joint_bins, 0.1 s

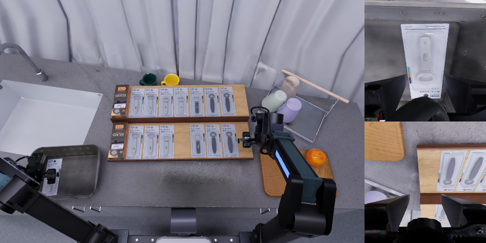R joints -8 94 56 -24 -4 -6, 373 -283 174, 43 0 -90, -2 100 0, 58. L joints 59 131 76 -26 15 53, 245 593 43, 26 2 -97, -9 100 0, 57. Camera -5 -6 1035, 47 2 -88, 1 -100 -1

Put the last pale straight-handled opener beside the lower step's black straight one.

128 128 128 128 128 128 172 128 132 128 132 128 128 173
